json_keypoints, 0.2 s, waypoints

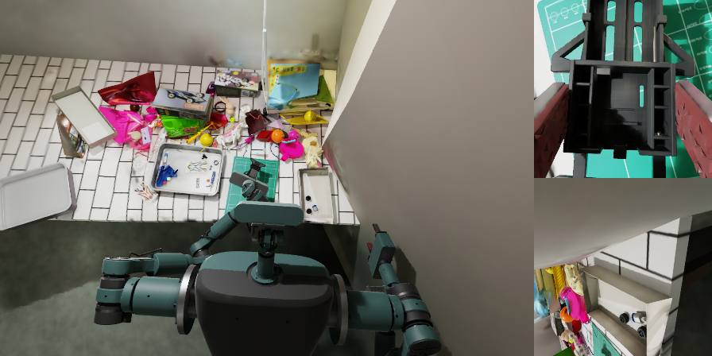R 249 -414 174, 76 0 -65, -65 0 -76, 86. L 470 88 117, 46 6 -89, -30 -93 -22, 44. Camera 46 1 1324, 34 1 -94, 6 -100 1
{"right": {"points": [157.9, -413.7, 251.4, 283.6, -414.0, 214.0, 214.9, -414.2, 133.3]}, "left": {"points": [414.9, 80.9, 223.0, 460.4, 58.7, 109.6, 479.4, 118.0, 123.6]}}

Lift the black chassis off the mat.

{"right": {"points": [157.4, -413.6, 251.0, 283.2, -414.0, 213.9, 214.7, -414.2, 133.0]}, "left": {"points": [411.8, 83.7, 236.4, 459.9, 76.7, 126.2, 470.2, 93.1, 131.4]}}
